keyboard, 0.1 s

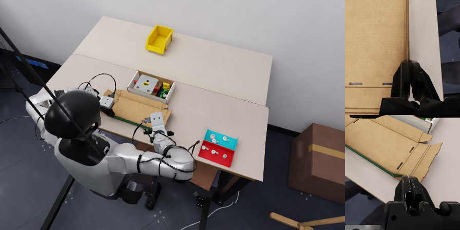R -69 861 437, -14 70 70, 98 0 20, 0. L -287 899 525, 54 82 -20, -36 1 -93, 3. Camera 937, 0 86 50, 100 0 0

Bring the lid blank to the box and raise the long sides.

L> d7 w2 x3
